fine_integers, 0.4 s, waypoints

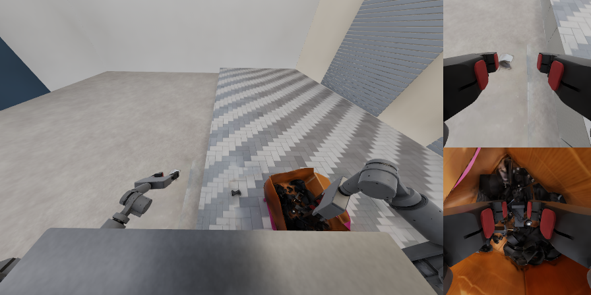R 386 -508 221, 4 -4 -100, -70 71 -6, 66. L 695 413 123, 73 0 -69, 1 -100 1, 106. Base. Camera 135 -3 974, 72 0 -70, 1 -100 1
38582,-50833,22080,-11769,28882,-877,6618,69491,41334,12342,28794,275,12445,10600,0,0,0

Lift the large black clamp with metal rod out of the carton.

38432,-50787,21983,-11818,28881,-884,2831,69490,41332,12315,28804,277,12429,10600,-1,0,-1
